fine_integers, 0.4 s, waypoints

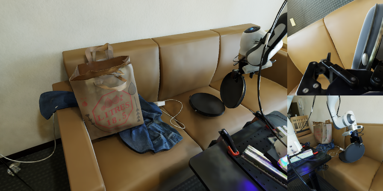R 439 -377 235, -12 -34 -93, 37 86 -36, 82. Camera 32 617 802, 64 -39 -67, -47 -88 6
43926,-37673,23484,-6041,-29796,5677,8220

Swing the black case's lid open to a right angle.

44015,-39555,23225,-6361,-30170,4521,8218
